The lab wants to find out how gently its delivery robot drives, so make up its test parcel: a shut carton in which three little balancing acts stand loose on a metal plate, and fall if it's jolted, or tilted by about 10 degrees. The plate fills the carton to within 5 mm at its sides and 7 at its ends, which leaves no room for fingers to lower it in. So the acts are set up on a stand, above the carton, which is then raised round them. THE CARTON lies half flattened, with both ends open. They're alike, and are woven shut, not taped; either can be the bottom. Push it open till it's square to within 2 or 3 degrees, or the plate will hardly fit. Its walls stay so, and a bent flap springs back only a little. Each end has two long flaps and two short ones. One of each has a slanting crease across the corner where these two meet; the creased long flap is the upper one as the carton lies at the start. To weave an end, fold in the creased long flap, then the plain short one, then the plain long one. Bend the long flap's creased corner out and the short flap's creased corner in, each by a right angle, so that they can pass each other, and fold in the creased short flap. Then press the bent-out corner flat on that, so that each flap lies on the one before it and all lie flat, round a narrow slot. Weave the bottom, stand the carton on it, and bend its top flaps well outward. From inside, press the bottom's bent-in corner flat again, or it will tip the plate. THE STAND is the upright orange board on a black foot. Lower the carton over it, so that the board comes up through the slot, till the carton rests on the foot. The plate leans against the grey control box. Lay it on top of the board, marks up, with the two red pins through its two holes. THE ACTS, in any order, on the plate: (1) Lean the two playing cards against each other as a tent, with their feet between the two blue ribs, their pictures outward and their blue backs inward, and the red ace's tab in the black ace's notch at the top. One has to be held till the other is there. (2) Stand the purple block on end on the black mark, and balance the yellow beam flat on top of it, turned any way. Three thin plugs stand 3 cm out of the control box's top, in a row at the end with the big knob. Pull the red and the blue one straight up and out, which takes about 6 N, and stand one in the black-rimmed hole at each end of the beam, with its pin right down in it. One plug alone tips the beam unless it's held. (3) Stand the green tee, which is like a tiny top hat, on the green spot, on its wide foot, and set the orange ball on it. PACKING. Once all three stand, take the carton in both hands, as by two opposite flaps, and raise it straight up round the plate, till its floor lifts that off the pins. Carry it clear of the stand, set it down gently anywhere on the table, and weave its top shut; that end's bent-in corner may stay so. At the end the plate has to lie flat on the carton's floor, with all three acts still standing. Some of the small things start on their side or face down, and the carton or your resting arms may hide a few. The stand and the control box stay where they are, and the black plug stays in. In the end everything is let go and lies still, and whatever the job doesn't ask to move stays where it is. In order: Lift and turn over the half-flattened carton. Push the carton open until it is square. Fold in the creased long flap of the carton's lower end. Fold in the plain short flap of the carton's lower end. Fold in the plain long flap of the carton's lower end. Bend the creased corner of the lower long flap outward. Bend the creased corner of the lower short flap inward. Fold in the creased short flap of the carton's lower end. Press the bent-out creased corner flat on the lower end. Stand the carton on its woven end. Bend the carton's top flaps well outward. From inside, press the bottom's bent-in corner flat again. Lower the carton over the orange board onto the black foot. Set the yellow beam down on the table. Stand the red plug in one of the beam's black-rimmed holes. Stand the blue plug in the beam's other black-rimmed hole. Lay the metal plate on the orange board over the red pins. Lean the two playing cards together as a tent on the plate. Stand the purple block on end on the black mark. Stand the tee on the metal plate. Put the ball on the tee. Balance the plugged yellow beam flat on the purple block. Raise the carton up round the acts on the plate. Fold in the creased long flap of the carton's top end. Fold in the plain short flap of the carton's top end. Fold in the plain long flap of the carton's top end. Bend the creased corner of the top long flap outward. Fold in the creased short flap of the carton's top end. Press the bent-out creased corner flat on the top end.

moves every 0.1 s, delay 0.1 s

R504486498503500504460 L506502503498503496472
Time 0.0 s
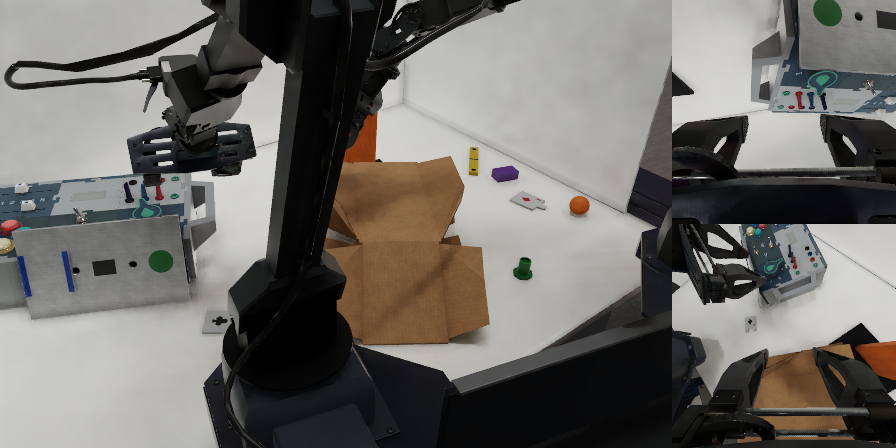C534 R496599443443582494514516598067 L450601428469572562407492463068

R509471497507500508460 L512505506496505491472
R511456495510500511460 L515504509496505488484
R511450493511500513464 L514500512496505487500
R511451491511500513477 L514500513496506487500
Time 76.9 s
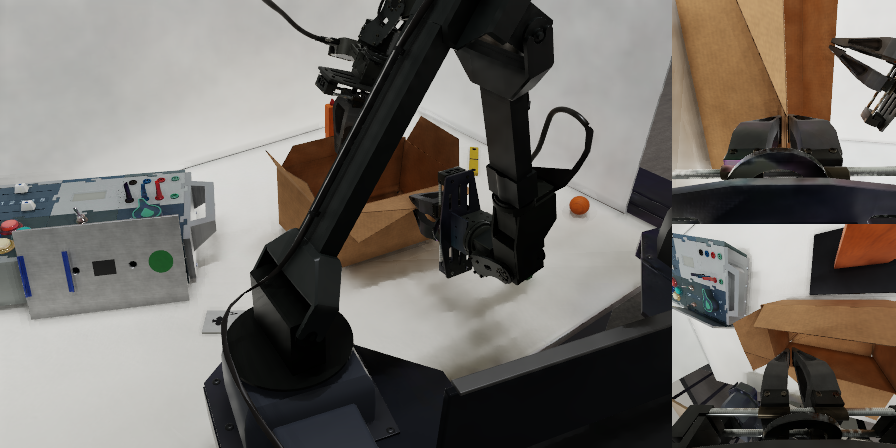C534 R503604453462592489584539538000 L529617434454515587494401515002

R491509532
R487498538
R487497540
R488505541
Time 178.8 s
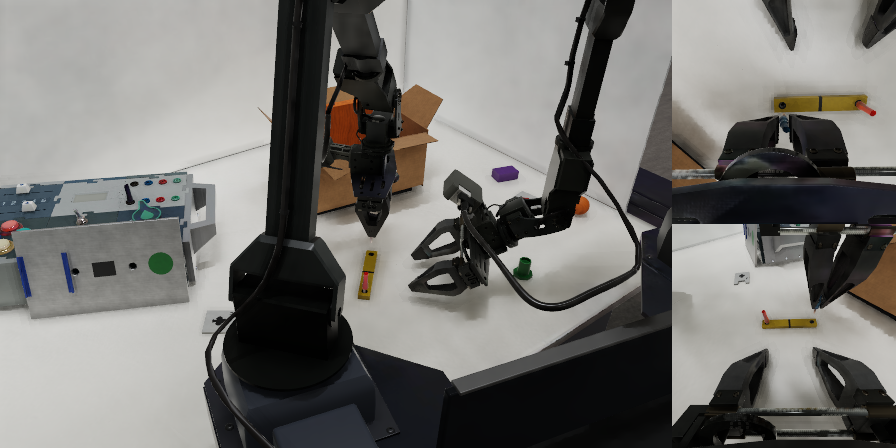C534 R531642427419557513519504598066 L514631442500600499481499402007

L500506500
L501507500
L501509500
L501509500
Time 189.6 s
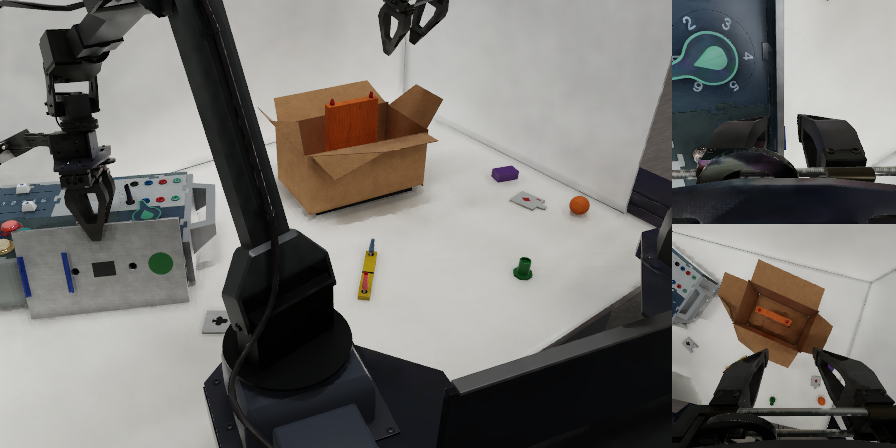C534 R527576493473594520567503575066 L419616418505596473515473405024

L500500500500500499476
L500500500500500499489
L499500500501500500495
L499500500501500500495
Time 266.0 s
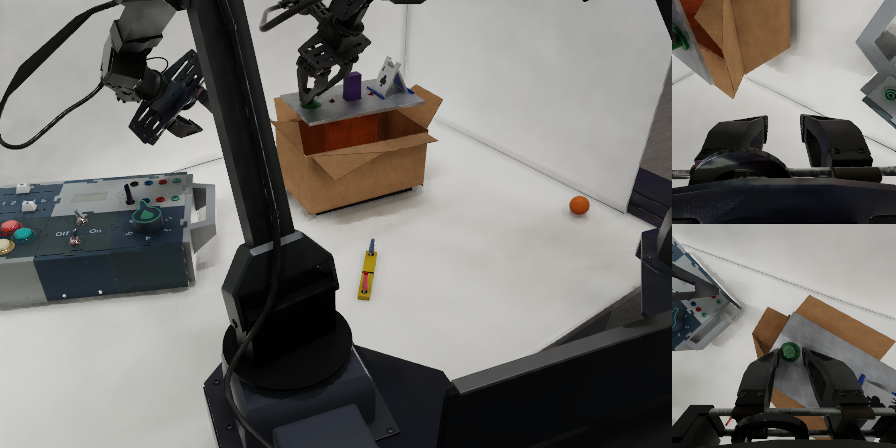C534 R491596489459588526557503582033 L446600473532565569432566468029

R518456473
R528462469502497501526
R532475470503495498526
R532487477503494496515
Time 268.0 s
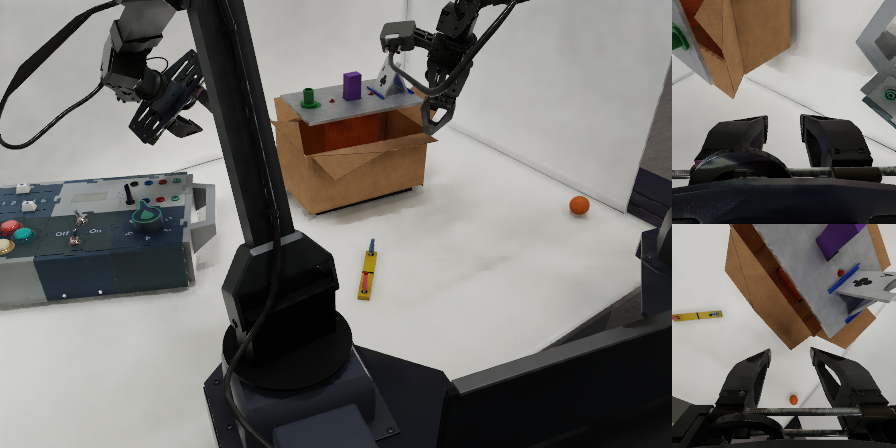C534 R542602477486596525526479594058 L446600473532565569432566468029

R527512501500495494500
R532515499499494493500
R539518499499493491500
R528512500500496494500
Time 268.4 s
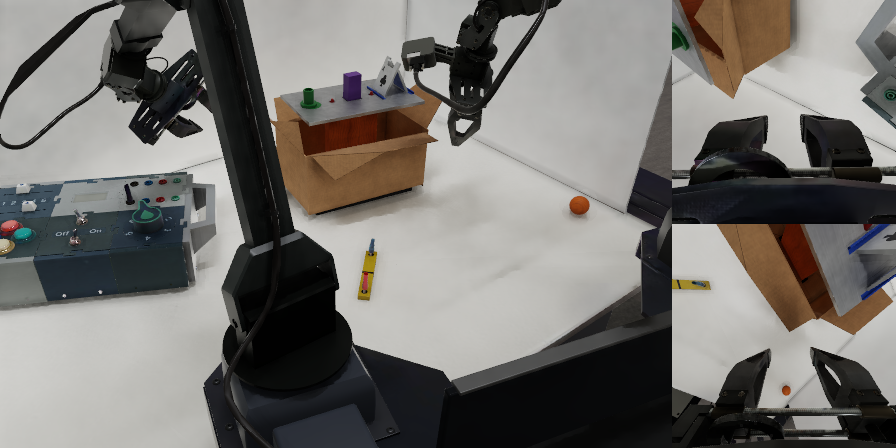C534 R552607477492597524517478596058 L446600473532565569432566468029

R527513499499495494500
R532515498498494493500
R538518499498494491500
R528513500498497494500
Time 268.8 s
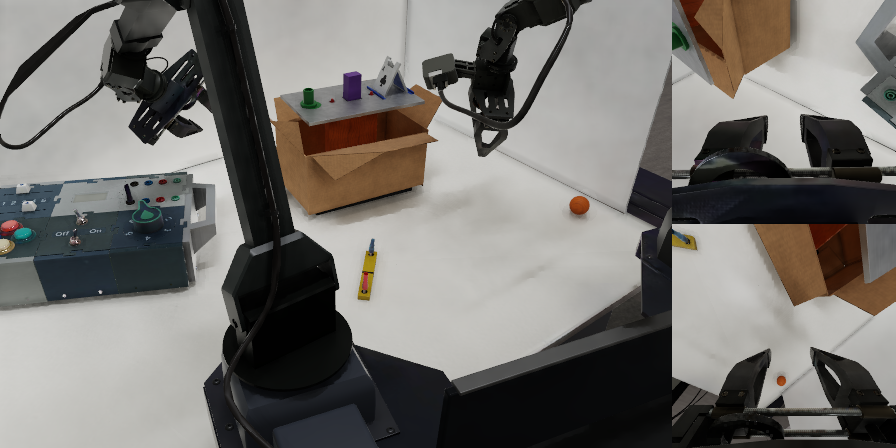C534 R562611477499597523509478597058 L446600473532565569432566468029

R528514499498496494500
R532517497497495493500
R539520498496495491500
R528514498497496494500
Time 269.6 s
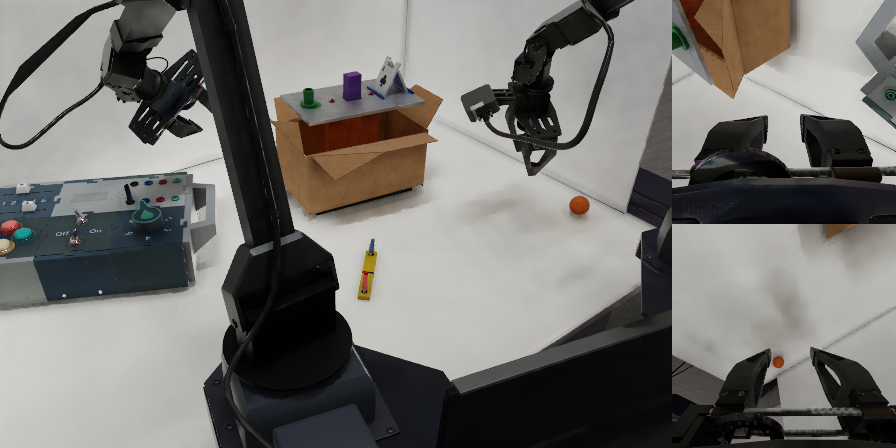C534 R583620477512598517496483598058 L446600473532565569432566468029

R529517496495498494500
R533520495493497493500
R538522495492497493500
R530518495493499494500
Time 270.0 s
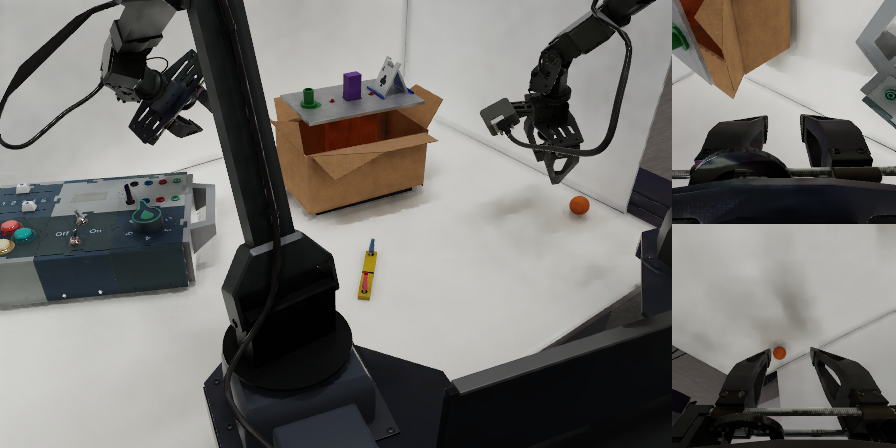C534 R593625477517598514493488599058 L446600473532565569432566468029

R525516495494499495500
R523515494494498496500
R522514494494499496500
R520513494494499496500
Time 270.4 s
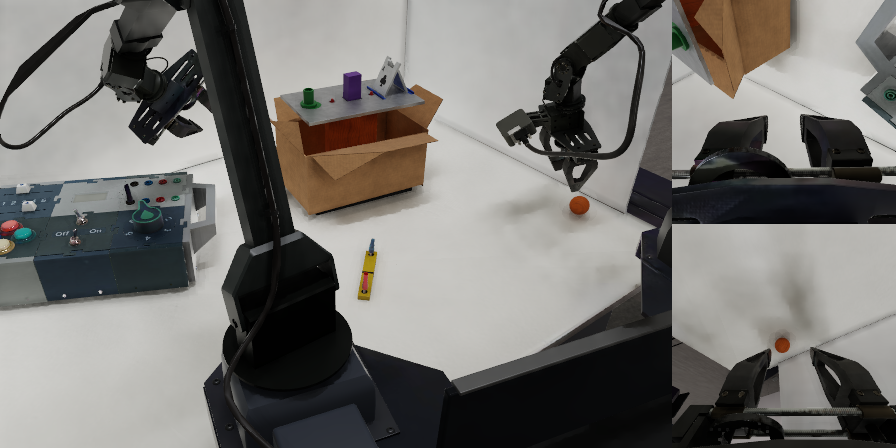C534 R601629477521597509491493599058 L446600473532565569432566468029

R516512494495499497500
R514511494495499497500
R512510494496499497500
R511509494496499498500
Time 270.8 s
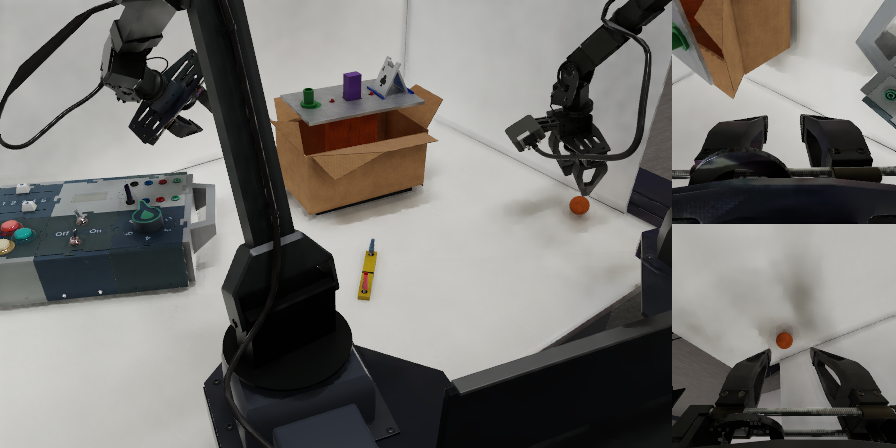C534 R606631477524597506491496600058 L446600473532565569432566468029

R511509493496499498500
R512509493495499498500
R510508494496499498500
R507507494497500498500
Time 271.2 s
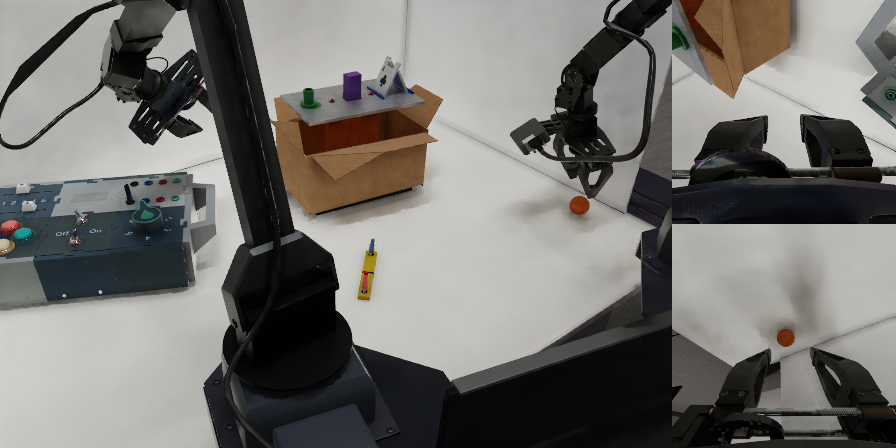C534 R608632477525597505490497600058 L446600473532565569432566468029

R504506494497500498500
R503505493497500499500
R503505494497500499500
R503505494
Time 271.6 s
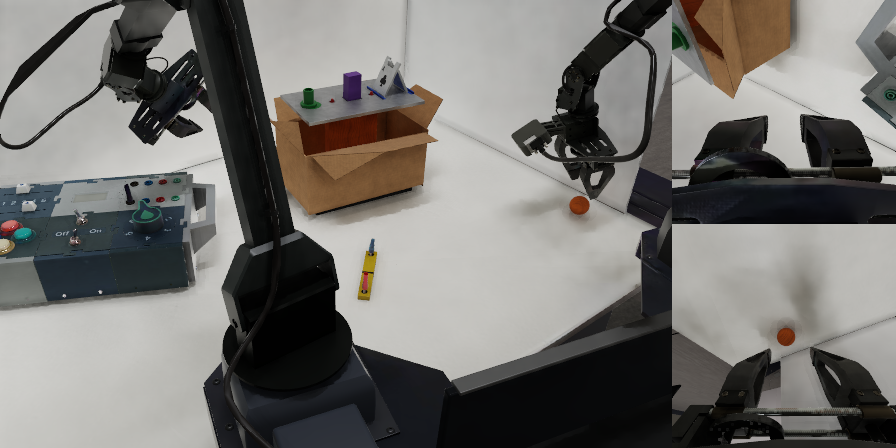C534 R609633477525597504490498600058 L446600473532565569432566468029

R503504495
R502503496
R501501498
hold
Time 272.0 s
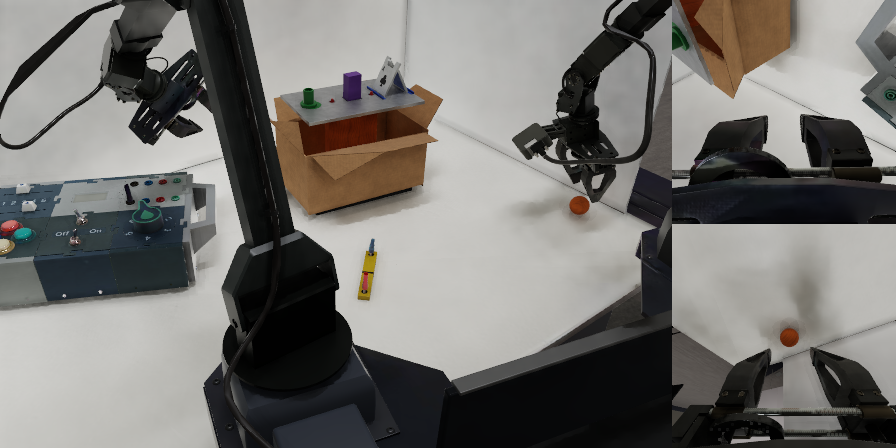C534 R609634476526597503490500600058 L446600473532565569432566468029

hold
hold
hold
R500508500
R499514500
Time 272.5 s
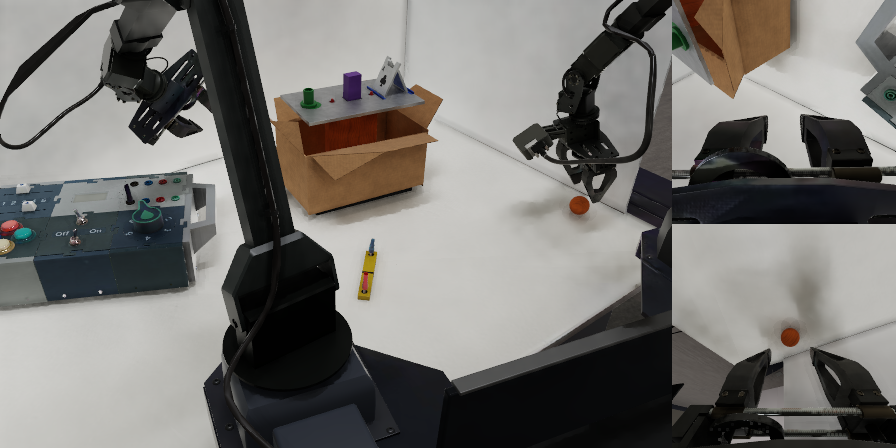C534 R609634476526597502490501600058 L446600473532565569432566468029

R499516500
R500511500
R500509500
R500509499
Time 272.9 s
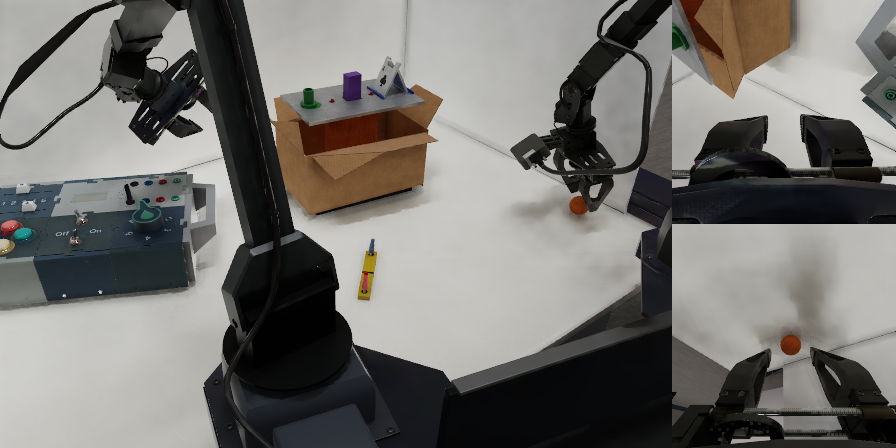C534 R609639476526597502490501599058 L446600473532565569432566468029

R500509499
R500508500
R500508499
R500508500
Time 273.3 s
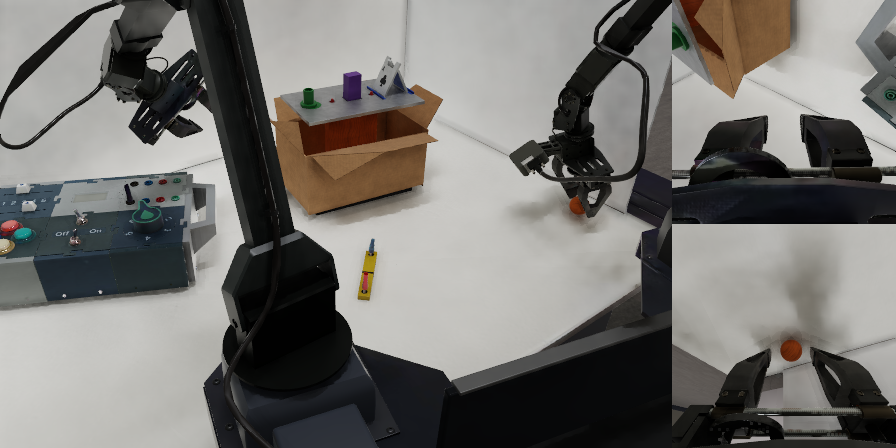C534 R609641476526597502490501599058 L446600473532565569432566468029

R500506499
R500503499
hold
hold
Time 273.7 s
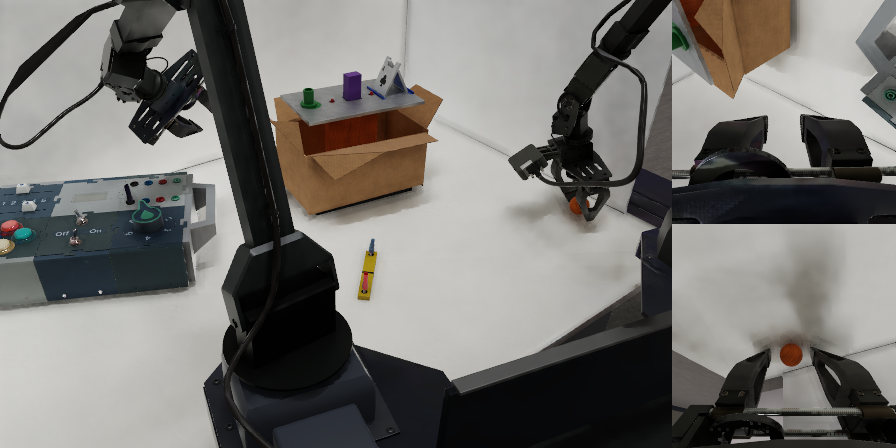C534 R609643476526597502490501599058 L446600473532565569432566468029

hold
R500501500501500500464
R500501499500500500464
R500500500500500500478
R500500500500500500492
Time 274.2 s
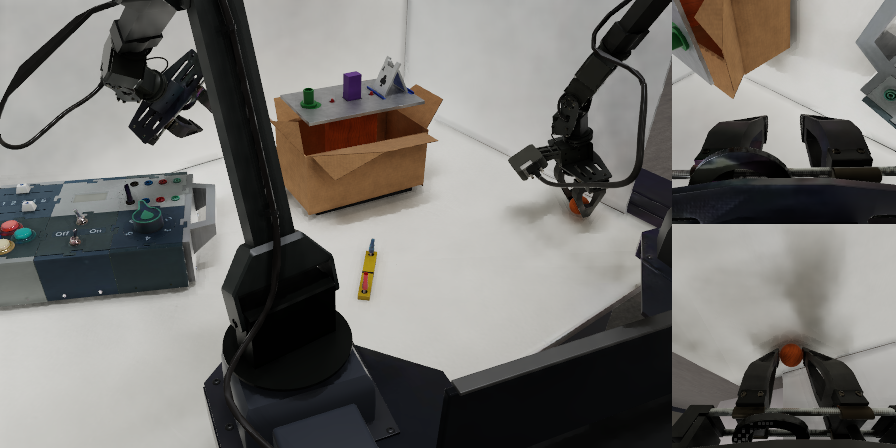C534 R609643476526597502490500599032 L446600473532565569432566468029

R500500500500500500492
R500500500500500500492
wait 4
R498486499
R496473500
R479461502502502504490
R462457503503505508490
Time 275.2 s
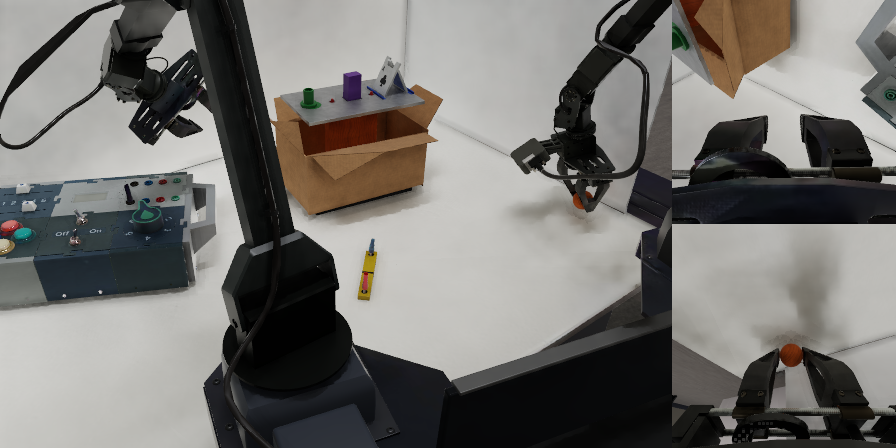C534 R609638475526596501492502600032 L446600473532565569432566468029

R448456505504506511490
R444457505504508512490
R441458506504509512490
R440458506505509512490
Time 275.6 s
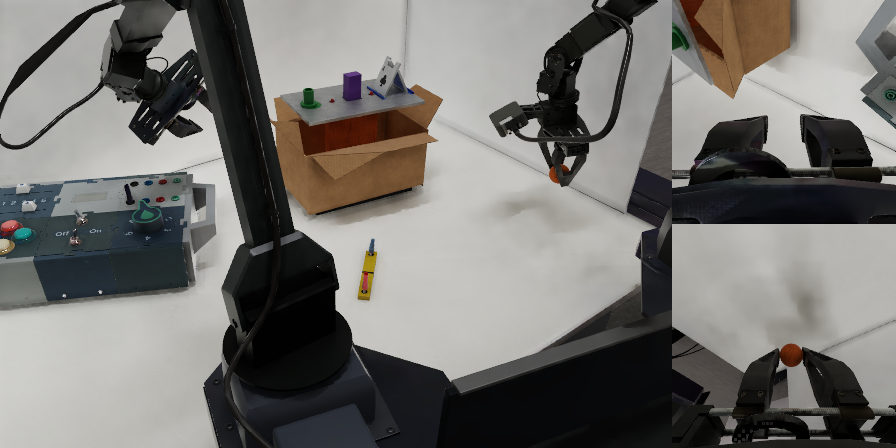C534 R594625474516599501501499600032 L446600473532565569432566468029

R440460505505509513490
R438460505505508513490
R444464505504507512490
R450468504504506511490
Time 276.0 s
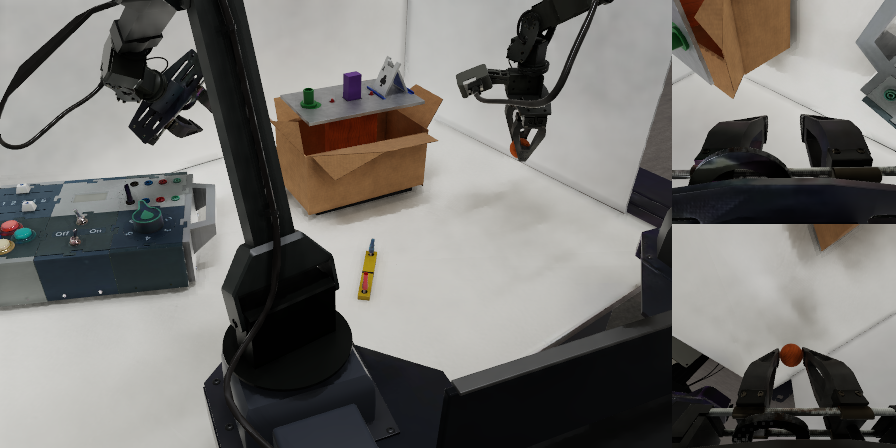C534 R575614475504600503513496599032 L446600473532565569432566468029

R455470505504507510490
R468478504503504507490
R468479504503504507490
R463478504503505508490
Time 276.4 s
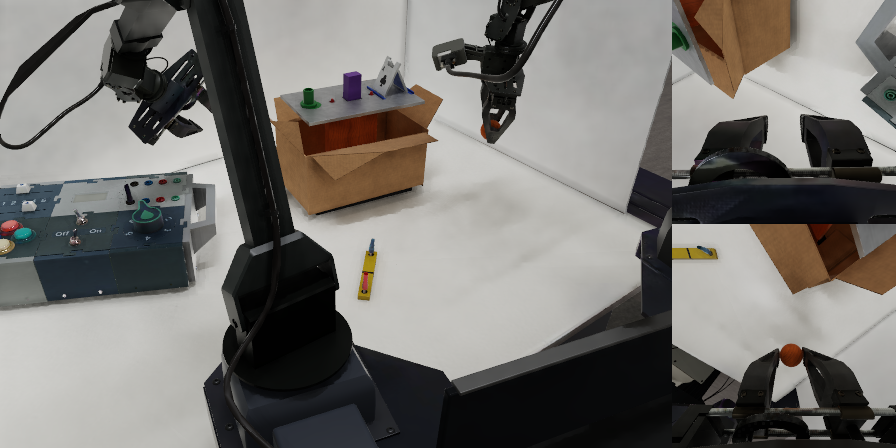C534 R563606475496600506521495598032 L446600473532565569432566468029

R456476503503505510490
R467481503503503508490
R467480503503504507490
R462478503503505508490
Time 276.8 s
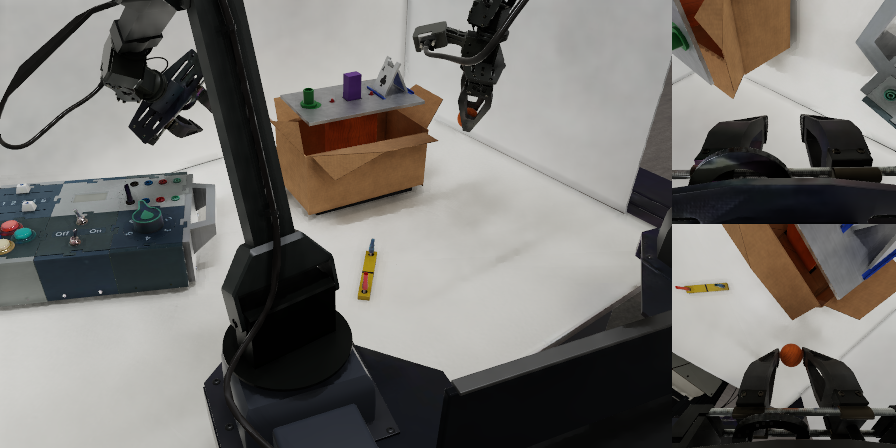C534 R553601475489599508527495596032 L446600473532565569432566468029

R455476503503505510490
R466481502502503508490
R466481502503504508490
R461478503503505509490
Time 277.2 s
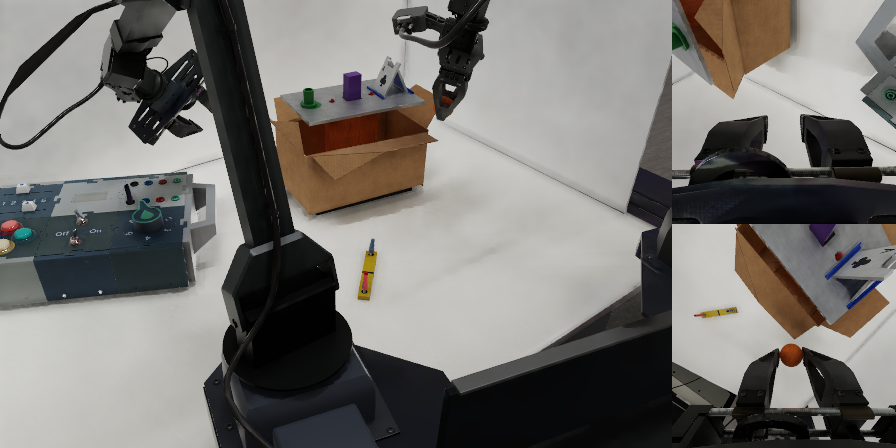C534 R543597475483598510533496594032 L446600473532565569432566468029

R454476502504505510490
R466480501503503508490
R465480501503504508490
R461478503503505509490
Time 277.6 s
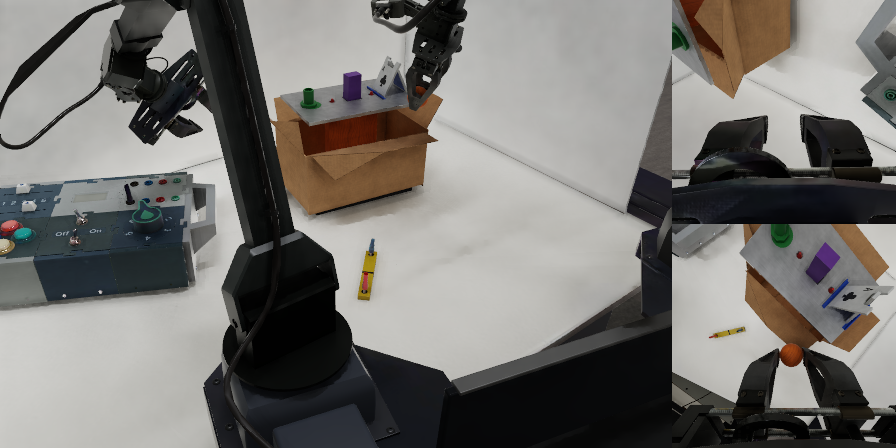C534 R531592475476596513541498591032 L446600473532565569432566468029

R454476502504506510490
R465480500504503508490
R464479501504503509490
R460478503504505510490
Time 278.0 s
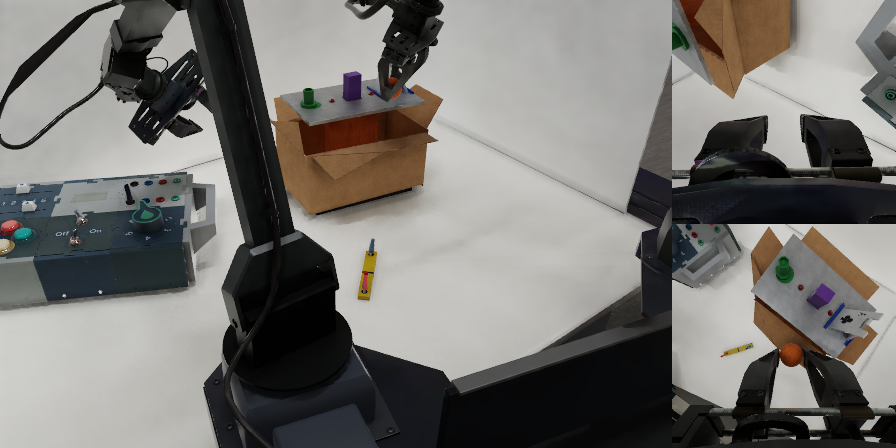C534 R521589475470594517547499588032 L446600473532565569432566468029

R454476502504506511490
R465479500503503509490
R464480503504503509490
R460480508504504509490
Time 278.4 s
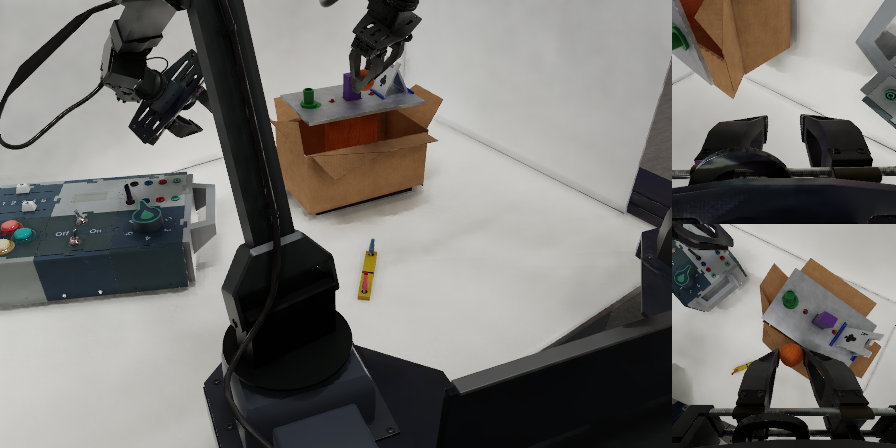C534 R510586476465592520552501585032 L446600473532565569432566468029

R455480508504505510490
R457483514503503508490
R464486520503501506490
R473487522502501505490
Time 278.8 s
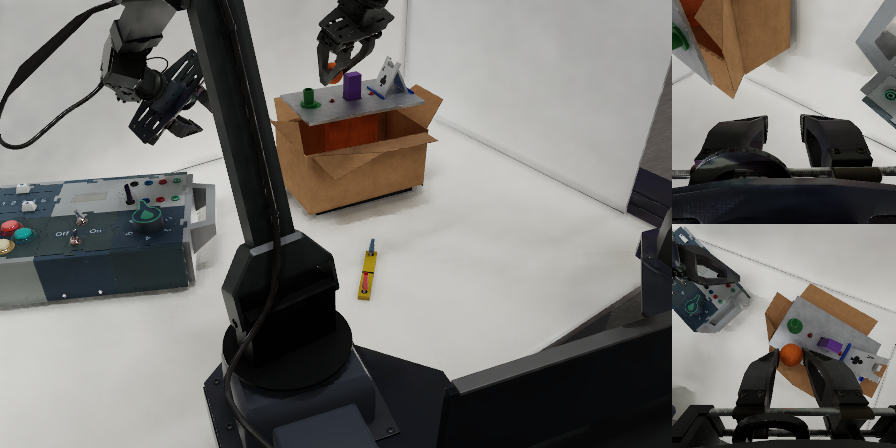C534 R498585480461589524556503582032 L446600473532565569432566468029

R479489521502501505490
R485491520502501504490
R487491517503500504490
R489489514503500504490
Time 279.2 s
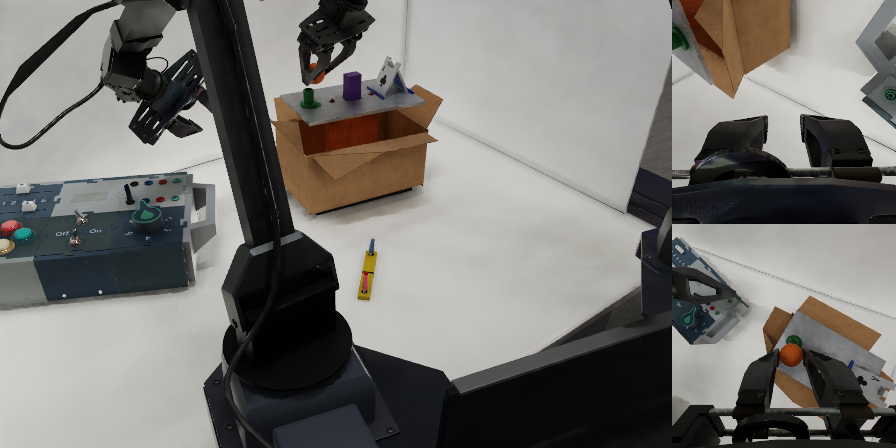C534 R492587485461589524557503582032 L446600473532565569432566468029

R491487510502500504490
R493487507502499504490
R495489506502499504490
R496490505503500504490
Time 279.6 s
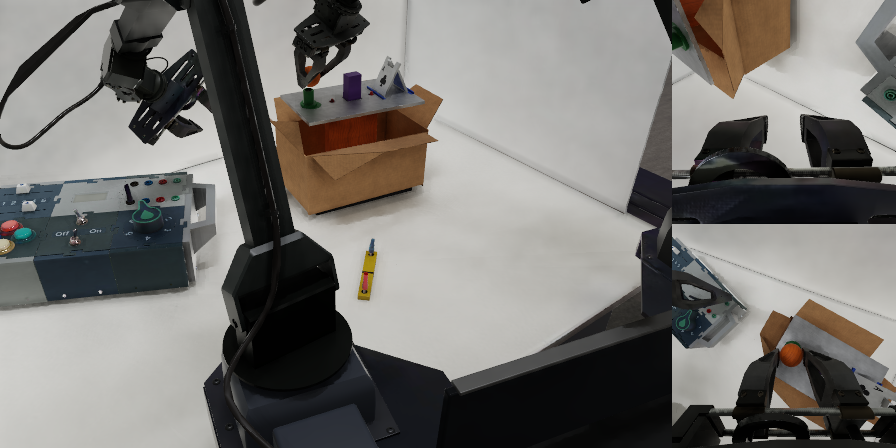C534 R490589487460589524557503582032 L446600473532565569432566468029

R496491505503500504490
R497494503502500503490
R498492503502500503490
R497490503502500503490
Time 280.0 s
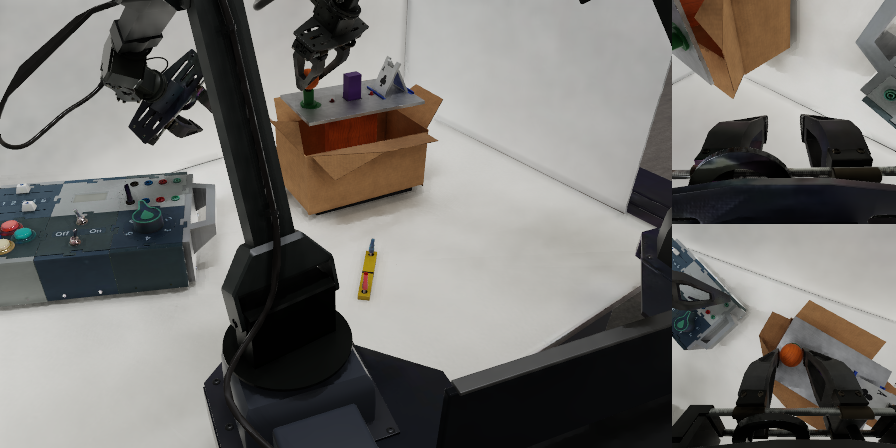C534 R489591488460588525557503582032 L446600473532565569432566468029

R497488503502500503490
R498488503502500503490
R498487503502500503490
R498487503502500503490
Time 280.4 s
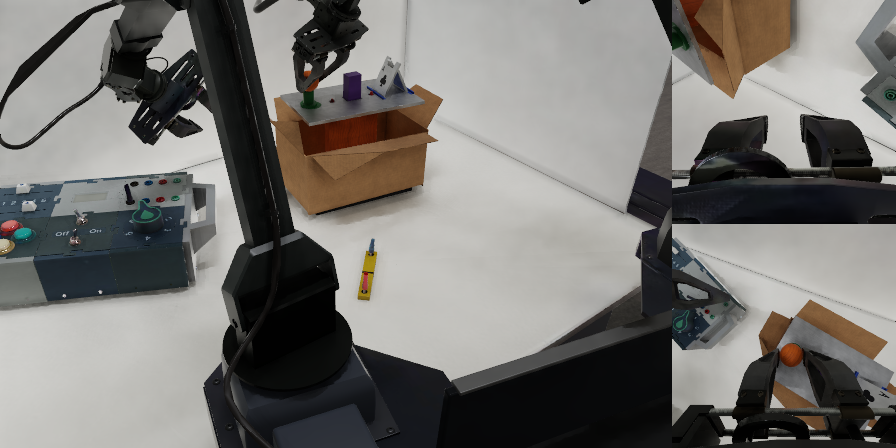C534 R489591488459588525557503582032 L446600473532565569432566468029

R498488502
R498488502
R499489501
R500490501
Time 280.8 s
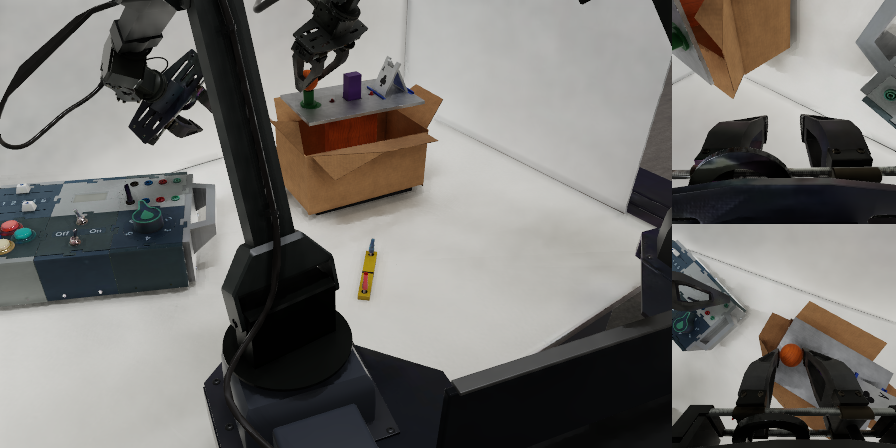C534 R489591488459587525557503582032 L446600473532565569432566468029

R499491501
R499494501
R499496501
R500497501
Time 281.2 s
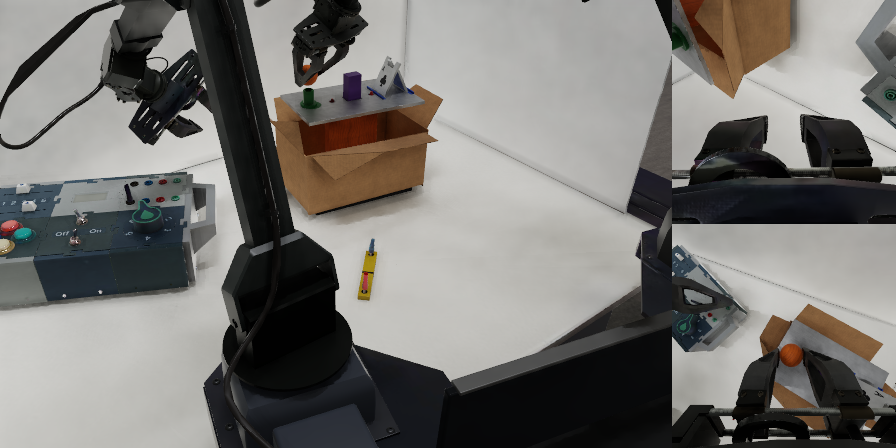C534 R489589488458587526557503582032 L446600473532565569432566468029

hold
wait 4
R500502500
R501505500
R501507501
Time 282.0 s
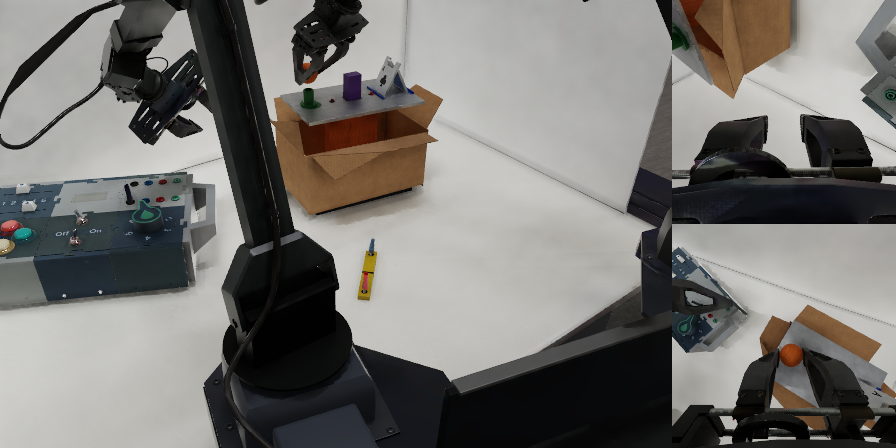C534 R489588489457586526557503582032 L446600473532565569432566468029

R502509501
R503511500
R503510499
R503507499
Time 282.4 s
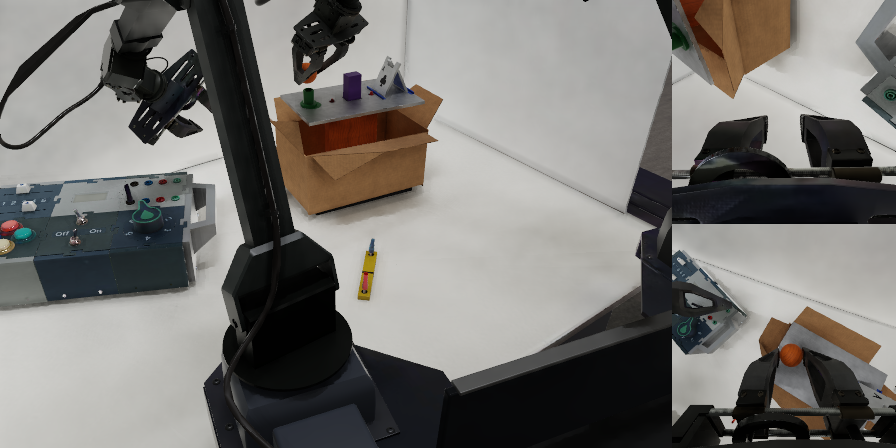C534 R489589489456586527557503582032 L446600473532565569432566468029

R503507499
R503506499
R501506498
R501504499
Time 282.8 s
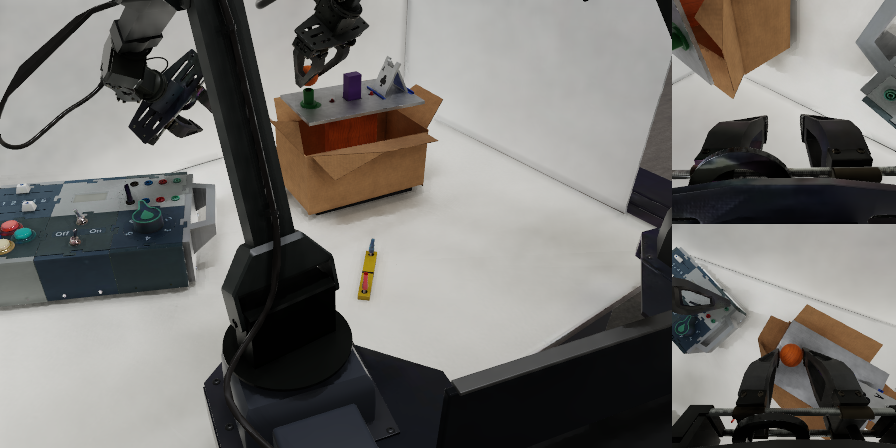C534 R489590489457586527557503582032 L446600473532565569432566468029

R500503499
hold
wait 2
R500503500500500499506
R500504500
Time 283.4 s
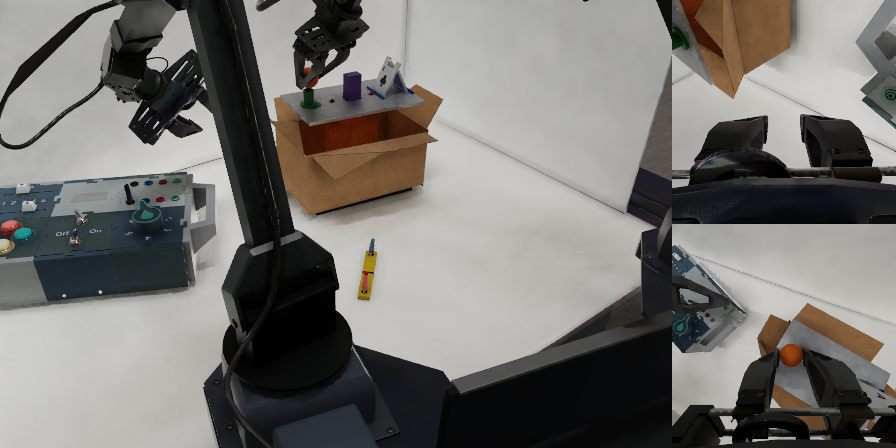C534 R489590489457586526557503582032 L446600473532565569432566468029

R500503500500500500508
R500504500
R500504500500500500514
hold
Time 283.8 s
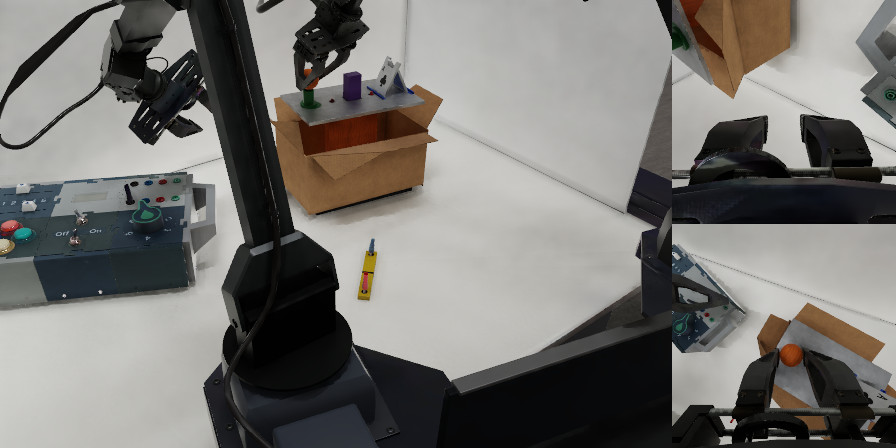C534 R489591489457586526557503582037 L446600473532565569432566468029

R499502499500500500496
R500501500500500500491
R500502500499500499509
R500501500500500500514
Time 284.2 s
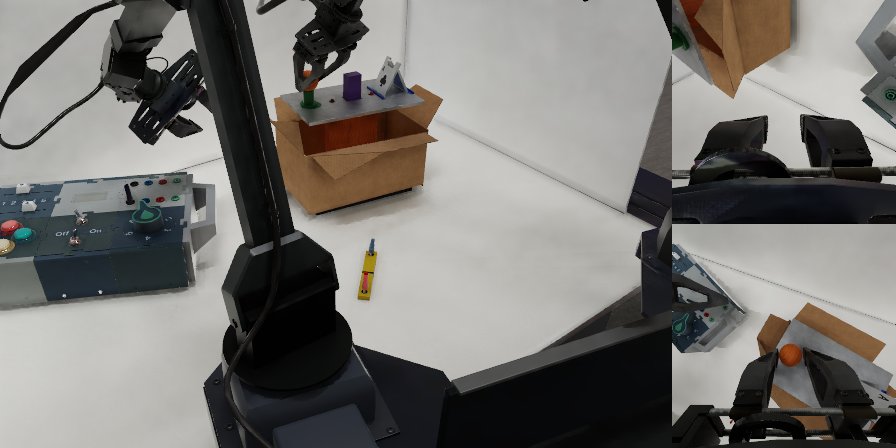C534 R489591489457587526557503582038 L446600473532565569432566468029

R499500500500500500509
hold
hold
hold
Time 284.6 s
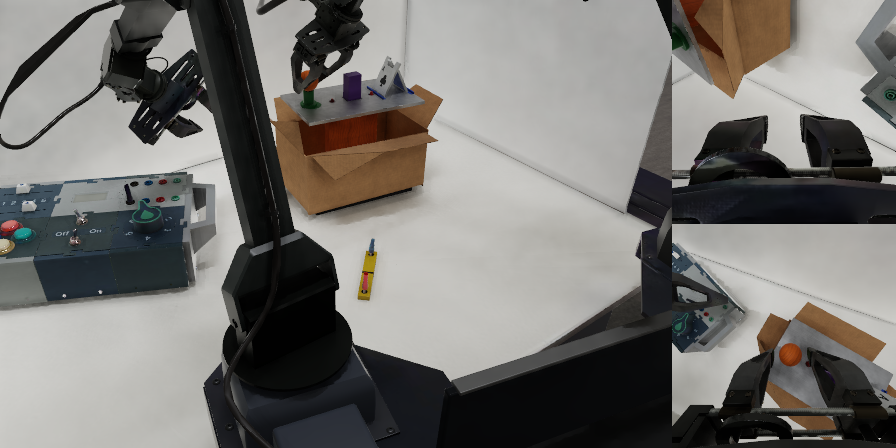C534 R489591489458587526557503582049 L446600473532565569432566468029

hold
hold
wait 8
R500490499
R500479500
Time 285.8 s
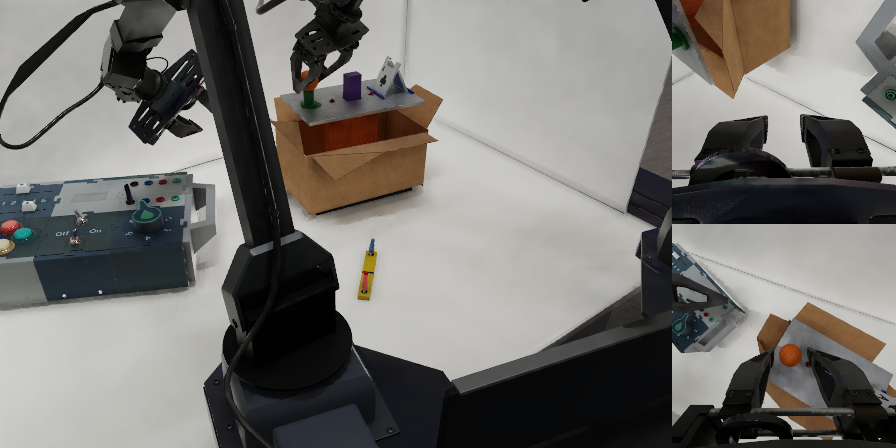C534 R489591489458587526557503582049 L446600473532565569432566468029

R502472493
R504469485
R509473473500502501494
R511475461501505502494
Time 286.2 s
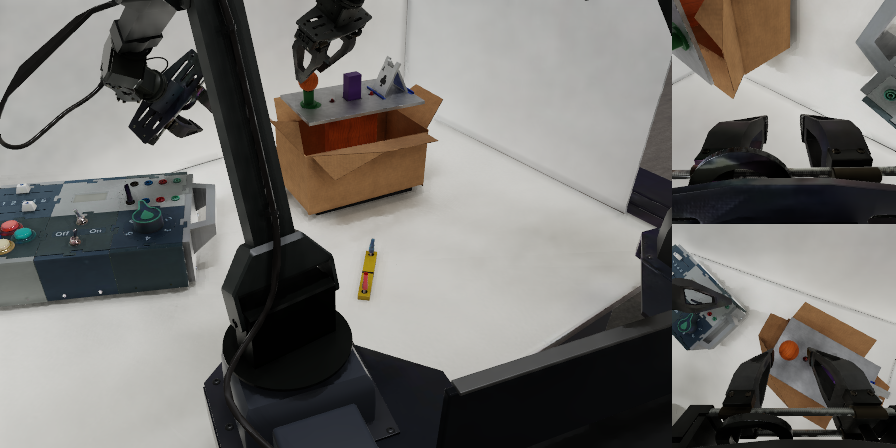C534 R491585488459588526559503581048 L446600473532565569432566468029

R512486460500505501500
R511502462500508500500
R512515467499513500500
R510516474500511499500
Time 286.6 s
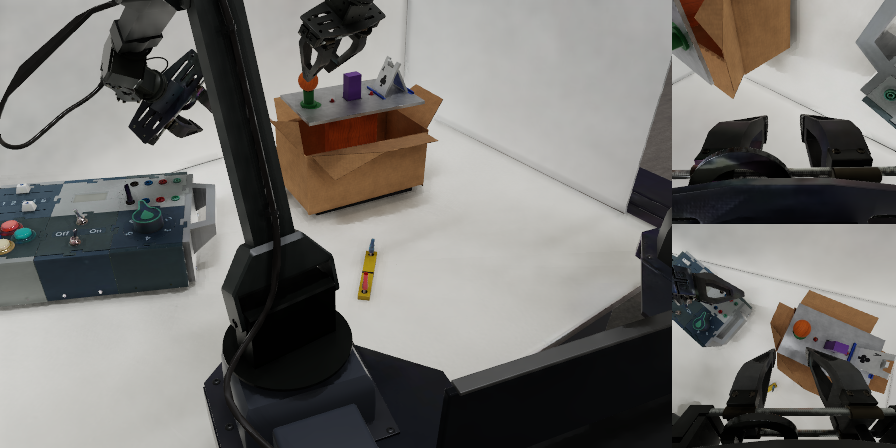C534 R495583476461587529567505574044 L446600473532565569432566468029

R510518474500511499500
R512521472500514499500
R509516476500512500500
R510518474500511499500
